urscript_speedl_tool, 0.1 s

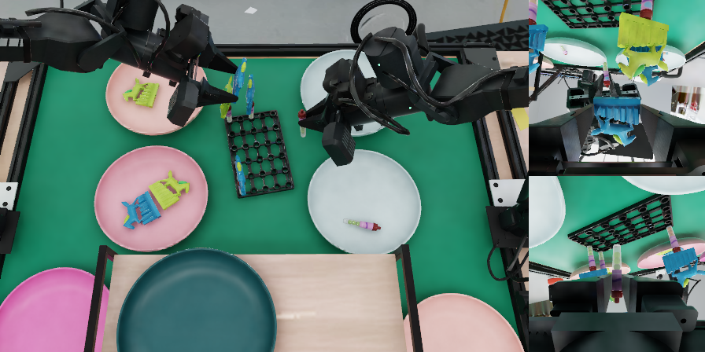R 73 646 378, -82 57 9, -24 -19 -95, 10. L -50 589 412, 88 47 -8, 4 10 99, 54. Camera 749, 0 92 39, 100 0 0

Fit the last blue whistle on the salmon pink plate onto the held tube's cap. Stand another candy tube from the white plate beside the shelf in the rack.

speedl(in_tool([-0.019, 0.024, 0.014, -0.08, -0.22, -0.32]), a=5) # right
rq_move(255) # right
speedl(in_tool([-0.019, -0.017, 0.028, 0.11, -0.24, 0.11]), a=5) # left
rq_move(213) # left
